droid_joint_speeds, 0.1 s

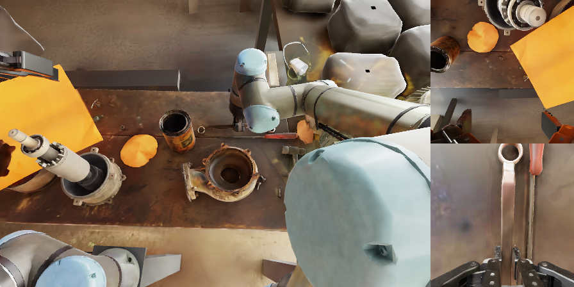R joints 102 -70 113 -134 -86 -80, 494 -46 32, 0 7 -100, -100 -5 0, 15. L joints 73 -125 112 -105 -81 -14, 381 373 417, 48 2 -88, 0 100 3, 87. Camera 81 -8 755, 43 4 -90, 4 -100 -3

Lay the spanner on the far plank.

[0.00, 0.00, 0.00, 0.00, 0.00, 0.00, 0.96, 0.00, 0.00, 0.00, 0.00, 0.00, 0.00, 0.00]
